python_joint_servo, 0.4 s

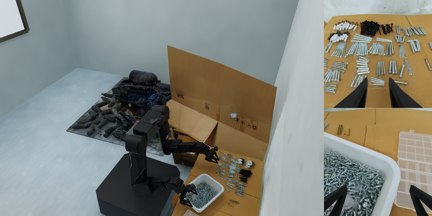R joints -5 5 -2 -114 -6 -1 69, 442 -229 104, 77 1 -63, -1 -100 -3, 99. L joints 11 -2 -1 102 2 1 -55, 501 205 88, 84 0 -55, 0 -100 0, 33. Camera 663 -1256 1546, -34 76 -56, 91 41 0
right.servo_j([-0.090, 0.083, -0.040, -1.987, -0.111, -0.016, 1.197])
right.gripper.move(0.099)
left.servo_j([0.185, -0.036, -0.019, 1.775, 0.032, 0.018, -0.962])
left.gripper.move(0.033)

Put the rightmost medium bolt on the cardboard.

left.servo_j([0.606, 0.044, -0.065, 1.233, -0.018, 0.059, -1.193])
left.gripper.move(0.026)
